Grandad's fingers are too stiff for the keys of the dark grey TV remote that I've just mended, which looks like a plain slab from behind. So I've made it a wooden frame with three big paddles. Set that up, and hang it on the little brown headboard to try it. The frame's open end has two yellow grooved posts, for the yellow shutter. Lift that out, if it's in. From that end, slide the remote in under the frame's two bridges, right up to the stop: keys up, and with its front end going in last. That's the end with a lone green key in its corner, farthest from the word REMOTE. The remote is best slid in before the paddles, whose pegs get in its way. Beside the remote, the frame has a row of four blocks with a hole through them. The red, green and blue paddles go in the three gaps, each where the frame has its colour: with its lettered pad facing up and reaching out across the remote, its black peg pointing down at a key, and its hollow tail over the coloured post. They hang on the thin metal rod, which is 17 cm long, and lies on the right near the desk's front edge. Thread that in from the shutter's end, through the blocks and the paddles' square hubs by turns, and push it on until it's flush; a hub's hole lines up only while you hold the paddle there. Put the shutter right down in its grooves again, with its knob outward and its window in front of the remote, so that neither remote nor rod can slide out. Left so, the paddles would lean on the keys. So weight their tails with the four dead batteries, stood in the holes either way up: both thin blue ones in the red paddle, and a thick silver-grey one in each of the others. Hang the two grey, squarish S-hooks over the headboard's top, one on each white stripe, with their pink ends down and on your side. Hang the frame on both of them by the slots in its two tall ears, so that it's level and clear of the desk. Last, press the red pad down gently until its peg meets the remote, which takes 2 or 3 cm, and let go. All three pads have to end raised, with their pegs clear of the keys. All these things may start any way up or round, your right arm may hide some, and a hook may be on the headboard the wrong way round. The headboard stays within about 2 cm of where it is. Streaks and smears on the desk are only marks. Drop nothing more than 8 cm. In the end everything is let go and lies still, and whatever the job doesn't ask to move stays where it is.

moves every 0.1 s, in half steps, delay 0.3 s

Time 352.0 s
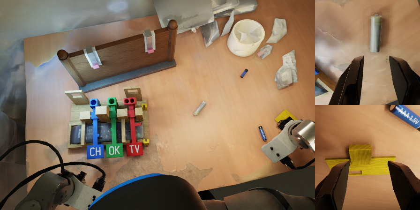C570 R597664288525594524436498577045e589595240 L453660250500600500459500409030e432602211

R516514480492502498500
R516514480493502496500
R515512483495502496500
R515514483495502496500
R517514484495502496500
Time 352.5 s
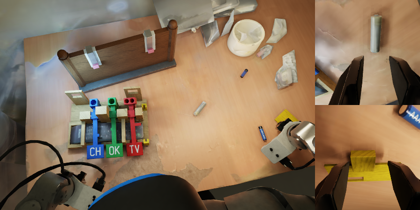C570 R598667288525594523436498576045e588597241 L453660250500600500459500409030e432602211

R515512483495502496500
R516508482493502496500
R512506480492502498500
R512504480492502498500
R511504482495502496500
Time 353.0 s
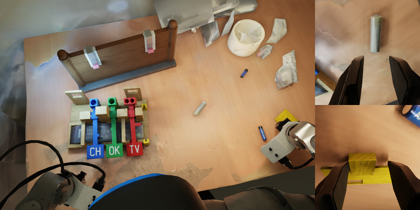C570 R598669289525594524435498576045e588598241 L453660250500600500459500409030e432602211

R513504483495502496500
R513504483495504496500
R513504483495502496500
R511502482495502496500
R513502483495502496500
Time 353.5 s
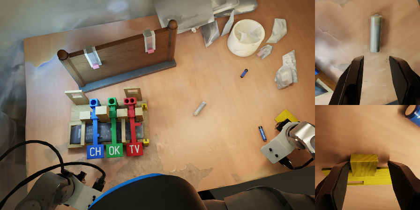C570 R598669289525594523435499576045e588598241 L453660250500600500459500409030e432602211

R513502483495504496500
R513502483495504496500
R513502483495504496500
R511502484494502498500
R511504484494502498500
R513504483494502498500
R514502481495502496500
R514502481495502496500
R514502481495502496500
R511502484495502496500
R513502485495502496500
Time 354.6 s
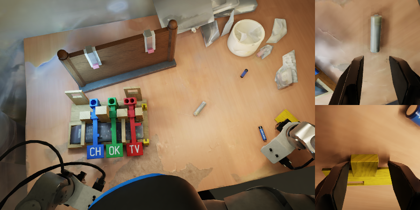C570 R599669288526594523435499576045e588598242 L453660250500600500459500409030e432602211

R513502485495504496500
R513502485495504496500
R513502483495502496500
R511502482495502496500
R511502482495502496500
R513502483495502496500
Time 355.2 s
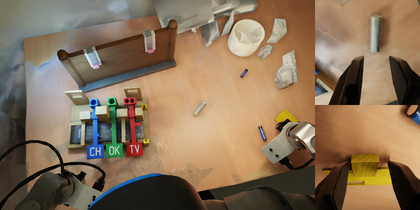C570 R599669289526594523435499576045e588598241 L453660250500600500459500409030e432602211

R513502483495504496500
R513502483495504496500
R513502483495504496500
R513502483494502498500
R513504483494502498500
R513502483494502498460
R513502485495502496460
R511502484495502496470
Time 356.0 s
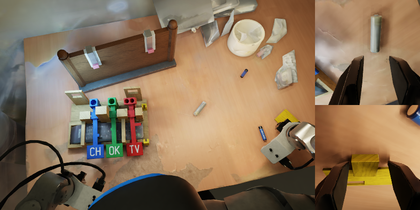C570 R599669288525594523435499576045e588598241 L453660250500600500459500409030e432602211

R511502482495502496472
R511502482495504496472
R511502482495504496472
R513502483495504496490
R511502482
R511502484
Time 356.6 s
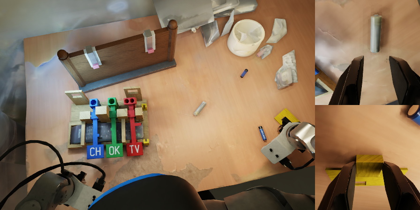C570 R599669288526594523435499576029e588598241 L453660250500600500459500409030e432602211

R511502484
R513502483
R513502485
R513504483
R511502482
R511504482
R511504482
R511502482
R513502483
R513502483
R513502483
R511502482
R511482484
R511464484
R481450480491506510490
R446446478489510524490
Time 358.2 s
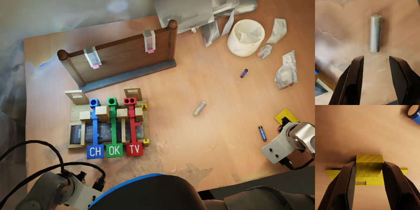C570 R599669288527594523435500576029e588597241 L453660250500600500459500409030e432602211

R426454477486512534490
R419462477486512535490
R436476476488510528490
R439478472486512527490
R435476471484514529490
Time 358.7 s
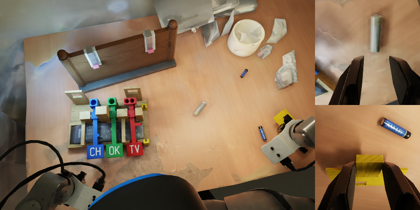C570 R591659285516597516439496579029e589591239 L453660250500600500459500409030e432602211

R443478473485512525490
R440478470484512527490
R436476469484514529490e499506487
R441480473485514525490e499508487
R438478476484512527490
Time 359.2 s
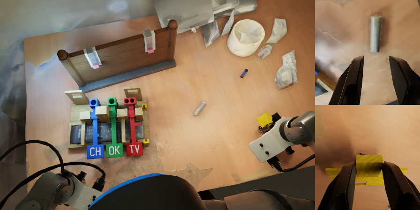C570 R576654282495600509446490583029e589591237 L453660250500600500459500409030e432602211

R432478475482512528490
R444482478484512527490
R440484483484512527490
R433482487483514531490
R442486486482512526490
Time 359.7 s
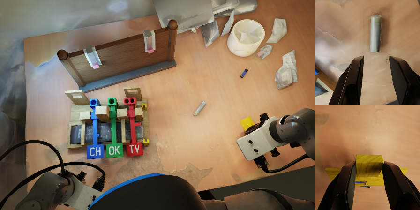C570 R560648279473596501456487589029e589592237 L453660250500600500459500409030e432602211

R441490487480512527490
R433490493479512529490
R444492492483512524490
R443496494480512526490
R435496500479514529490
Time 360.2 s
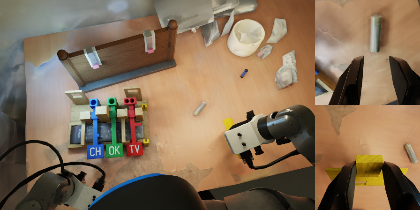C570 R546644280454589497465485592029e589594241 L453660250500600500459500409030e432602211

R448498500480512526490
R451502503476514524490e492522527
R442502513478514527490
R450502509481512524490
R453510505477512523490
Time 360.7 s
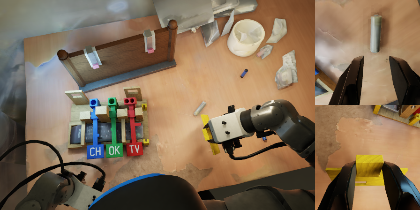C570 R533641282438578494473486595029e588596247 L453660250500600500459500409030e432602211

R444508513476512526490
R451506513479510523490
R453510512477512523490
R446508516478512525490
R452506515481510524490
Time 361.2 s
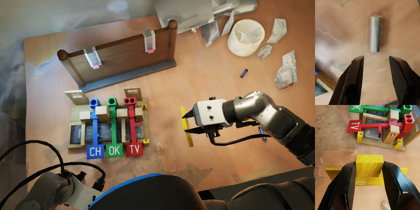C570 R519639288422562493482488598029e584604255 L453660250500600500459500409030e432602211

R459510511482508518490
R464508510485508517490
R464506510487508517490
R471506506488506513490
R480506503489504509490
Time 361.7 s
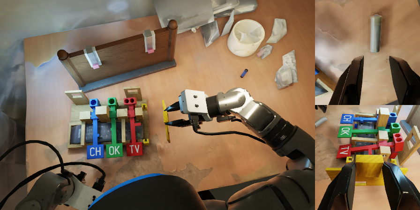C570 R507639292412546493490495599029e578613260 L453660250500600500459500409030e432602211

R485508500492502506490
R488512499493502504490
R488512499495502503490
R490512497
R493510496497500503490
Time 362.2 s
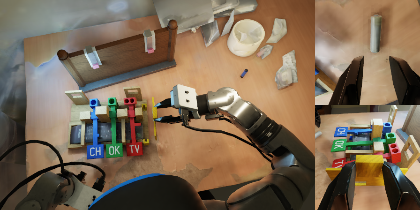C570 R501640294408538494494501600029e573618262 L453660250500600500459500409030e432602211

R493510496
R490508497
R491508495498500501490
R495506495
R499504496
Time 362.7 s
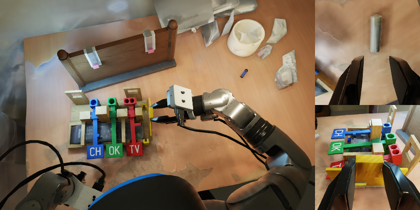C570 R498642295407536495495501600029e572620263 L453660250500600500459500409030e432602211

R502504494
R502502494
R502502494
R502502494
R502502494
R500502494
R500502494
R499500496
R499500496
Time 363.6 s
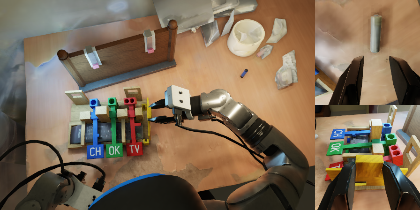C570 R498642295407536495495502600029e571621263 L453660250500600500459500409030e432602211

R499500496
R499500496
R499500496
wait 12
R495498503498498501490
R488496505494498500490
R485494510492496500490
R485498510490496499490
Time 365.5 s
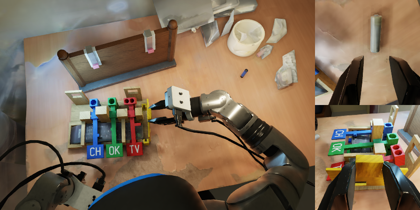C570 R498642294407536494495502600029e571621263 L453660250500600500459500409030e432602211

R490504506494498500490
R495510503
R499512502
R501514502
R503510503
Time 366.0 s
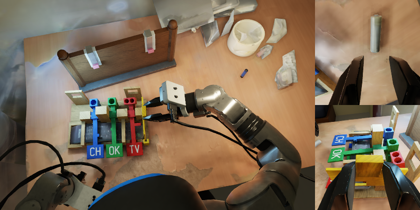C570 R494641296406534491493507600029e568621266 L453660250500600500459500409030e432602211

R504508501501502496490
R504506501
R504504501501504498490
R505502504
R505502504501504498490
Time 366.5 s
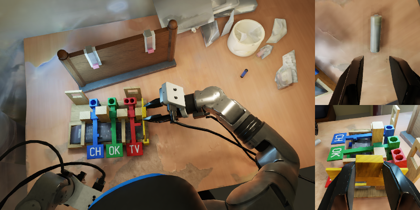C570 R494643295406534491493507599029e568622265 L453660250500600500459500409031e432602211

R502502507
R500504508
R500506508
R500508508
R498508506
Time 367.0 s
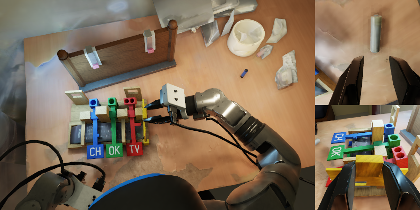C570 R495644295406534492495508600028e568622265 L453660250500600500459500409031e432602211

R499508504
R501506502
R501504502502496499490
R503504503
R503504503502494499490
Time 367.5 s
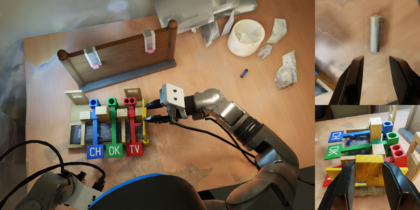C570 R494645296406534493496508600028e567623265 L453660250500600500459500409031e432602211

R501502502502494499490
R501502502
R500506500504498499490
R501510498507500498490
R501516496511502499490
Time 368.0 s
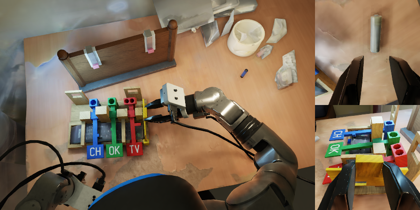C570 R495645296407534490492508599028e567623265 L453660250500600500459500409031e432602211

R499520496511502499490
R499516496509502498490
R501514498507500498490
R501514498
R500514500504500499490
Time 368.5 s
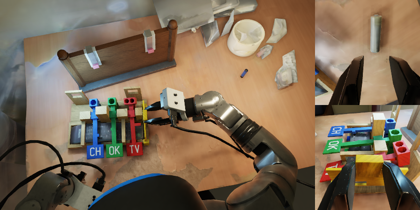C570 R495648295406534492493503600028e567624264 L453660250500600500459500409031e432602211

R502514501
R502514501
R502514501
R502512501
R502508501
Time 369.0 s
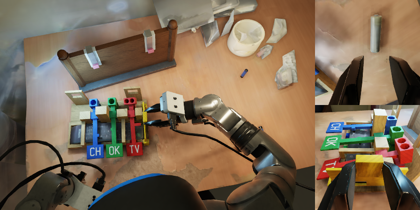C570 R495650295406534494493500600028e566625263 L453660250500600500459500409031e432602211

R501506498
R501506498
R501504498
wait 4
L499516502
L498528501
L496532501
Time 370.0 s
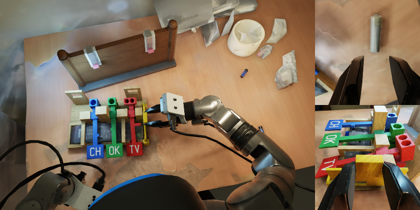C570 R495651295406534494494500600028e566625262 L453660250500600500459500409031e432602211

L496526501
L499522502
L499514502
L500514500
L500516500
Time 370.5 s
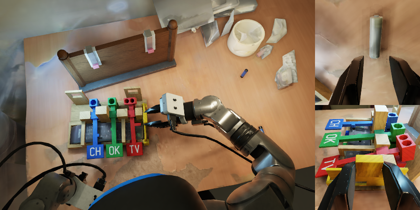C570 R495651295406535494493500600028e566625262 L453665250500600499459499409031e432604211

L502514501
L502512501
L502514501
L502512501
L500508500
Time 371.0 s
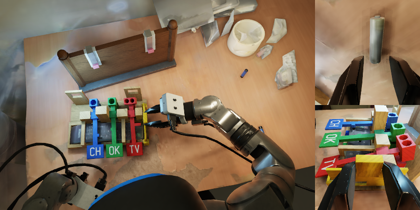C570 R495651295406535494493500600028e566625262 L453668250500600500459499409031e433606212

L500504500
L502502501500500500470
L502502501500500500470
L502502499500500500485
L502502499500502500488
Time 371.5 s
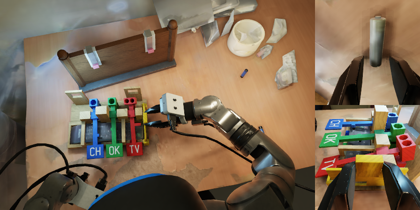C570 R495651295406535494493500600028e566625262 L452669250500600500460500409023e433607212

L502502499500502500488
L502502499500502500488
hold
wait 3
R500500500502500501514
R500500500502500501513
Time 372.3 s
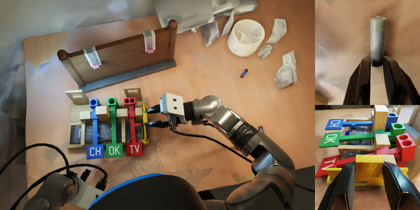C570 R495651295406535494493500600028e566625262 L452669250499600500459500409014e433607212

R499500502502500501510
hold
hold
R499496502
R518488503 L502482499
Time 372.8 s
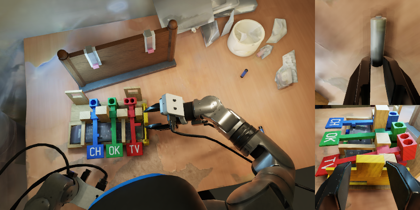C570 R495652295407536494493500600040e567625262 L452670250499600500459500409014e433607212

R537482502 L502462501
R532470497509496513500 L510440517503498490490
R512460489521490523500 L518428540510494480490
R501464490521490523500 L518440538510494478490
R499470487523490521500 L521442541512494474490
